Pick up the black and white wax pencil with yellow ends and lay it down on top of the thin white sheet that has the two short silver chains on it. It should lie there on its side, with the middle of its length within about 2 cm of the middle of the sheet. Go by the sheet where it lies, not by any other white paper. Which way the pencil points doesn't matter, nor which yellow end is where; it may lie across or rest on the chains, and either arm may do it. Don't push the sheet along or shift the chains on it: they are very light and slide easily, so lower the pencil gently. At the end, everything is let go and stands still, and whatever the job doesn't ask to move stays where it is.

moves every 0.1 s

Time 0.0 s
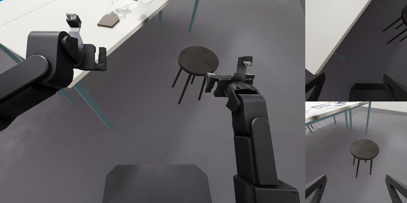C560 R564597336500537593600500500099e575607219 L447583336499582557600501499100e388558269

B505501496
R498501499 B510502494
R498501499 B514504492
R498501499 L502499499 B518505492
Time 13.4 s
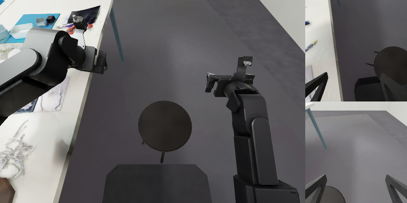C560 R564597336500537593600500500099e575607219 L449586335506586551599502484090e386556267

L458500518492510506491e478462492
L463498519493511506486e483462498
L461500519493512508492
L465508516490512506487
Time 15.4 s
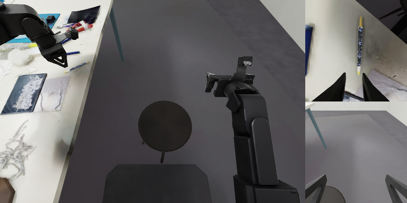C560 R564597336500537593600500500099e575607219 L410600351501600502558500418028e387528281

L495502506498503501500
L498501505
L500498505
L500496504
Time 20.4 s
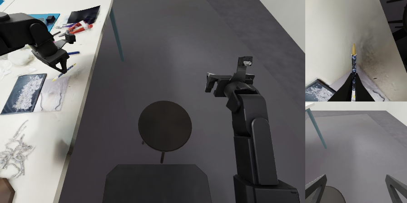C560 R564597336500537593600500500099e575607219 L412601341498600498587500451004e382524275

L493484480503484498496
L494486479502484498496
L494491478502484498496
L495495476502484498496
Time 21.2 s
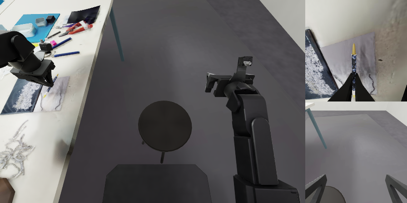C560 R564597336500537593600500500099e575607219 L405601325499600499600501491004e374521262

L499492496502495498496
L498494496502494499496
L498495494502494499496
L499497493501494498496
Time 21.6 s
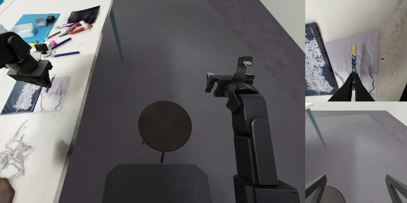C560 R564597336500537593600500500099e575607219 L405601323499600500600501499004e373521261

L498498492500495498496
L497498493501495499496
L499496496501495499496
L501495497501497498496
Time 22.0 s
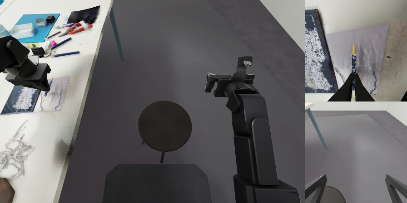C560 R564597336500537593600500500099e575607219 L403602321499600499600501504004e373521259

L502494500
L501494500
L500494500
L500494501
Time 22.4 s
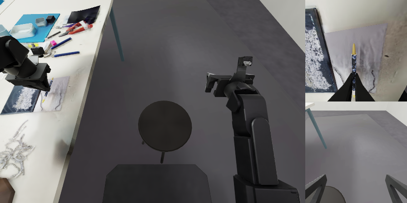C560 R564597336500537593600500500099e575607219 L404602321500600500600500505004e372521259

L499496501
L500497501
L501498501
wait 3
L501503500
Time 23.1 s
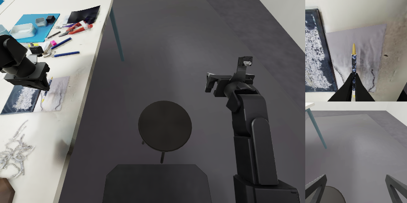C560 R564597336500537593600500500099e575607219 L404601321500600501600500505004e372521259

L502506500500499500496
L502509498
L503510498499499500496
L502510498
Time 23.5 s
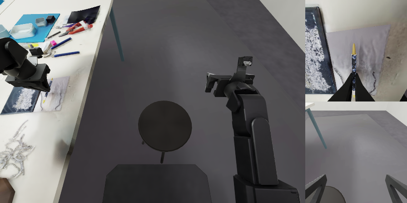C560 R564597336500537593600500500099e575607219 L403603321500600501600500508004e372521258

L502510499
L501509499
L502508499
L503508500
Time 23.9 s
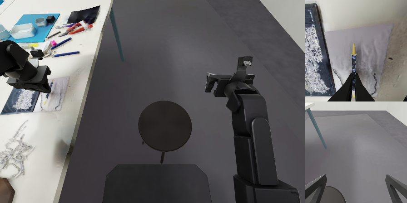C560 R564597336500537593600500500099e575607219 L403604320500600502600500508004e372522258

L503507500
L502506500
L501506500
L501506500
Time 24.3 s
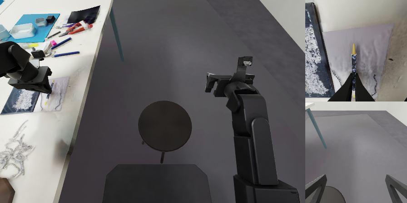C560 R564597336500537593600500500099e575607219 L404605320500600502600500508004e372522259

L502504500
L501502500
hold
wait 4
L500500500500500500516
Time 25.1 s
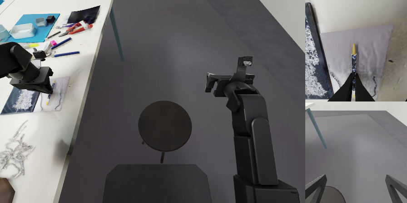C560 R564597336500537593600500500099e575607219 L404606321500600501600500508005e373522259

L500500500500500500516
L500500501500500500513
hold
hold
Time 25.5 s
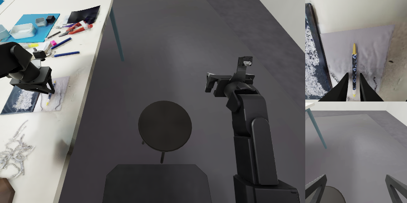C560 R564597336500537593600500500099e575607219 L404606321500600501600500508019e373522260

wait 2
L501489500
L501479500
L500463502502501500507
L501450505504501500507
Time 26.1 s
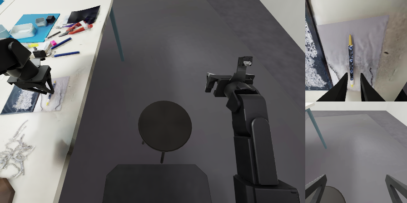C560 R564597336500537593600500500099e575607219 L405601318501600496600499507023e372521259

L497446507505500501540
L496449507505500501540
L499467506505501501540
L498481506505501501522
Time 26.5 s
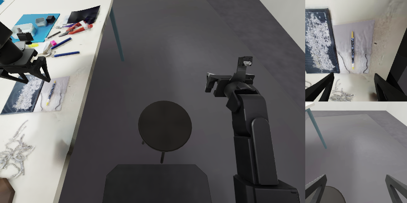C560 R564597336500537593600500500099e575607219 L405588320501600498600499507073e371516256

L497491503503500501511
L496491503503500501500
L496491503503500501500
L496491503503500501500
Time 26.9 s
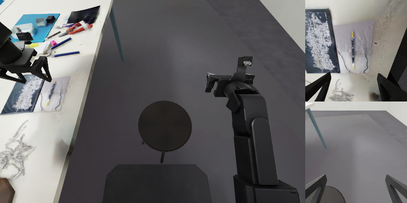C560 R564597336500537593600500500099e575607219 L405587320501600498600499507079e371516256

L497492503
L499494502
L500497501
L500498501
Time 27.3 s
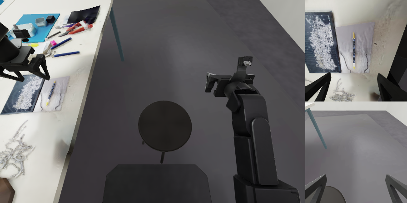C560 R564597336500537593600500500099e575607219 L405586320501600500600499507079e371515255

hold
hold
hold
hold
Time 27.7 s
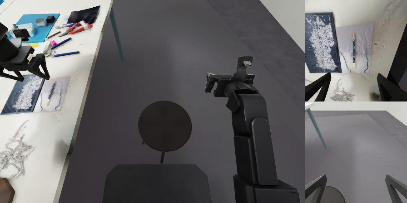C560 R564597336500537593600500500099e575607219 L405586320501600500600499507079e371515255

hold
hold
hold
hold
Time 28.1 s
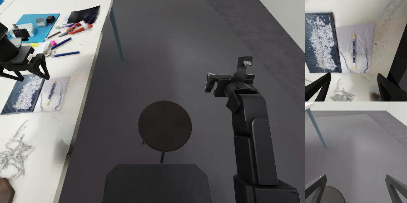C560 R564597336500537593600500500099e575607219 L405586320501600500600499507079e371515255

hold
hold
hold
hold
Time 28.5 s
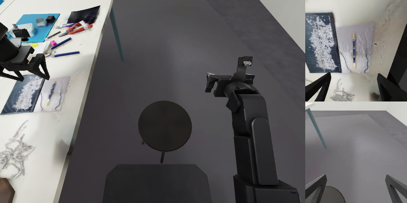C560 R564597336500537593600500500099e575607219 L405586320501600500600499507079e371515255

done
